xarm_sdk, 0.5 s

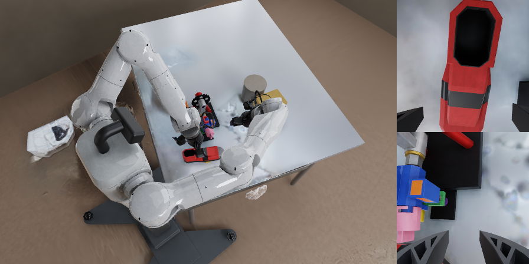R 517 -29 161, -21 53 -82, 89 -24 -38, 29. L 322 -12 125, 20 -10 -97, 39 92 -2, 86. Camera -6 -449 1199, 30 41 -86, 81 -59 0
right.set_servo_cartesian([517.1, -28.7, 161.0, -155.0, -25.1, 63.9])
right.set_gripper_position(275)
left.set_servo_cartesian([322.2, -11.9, 125.2, -179.1, 12.9, 157.5])
left.set_gripper_position(811)

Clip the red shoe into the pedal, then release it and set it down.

finish()
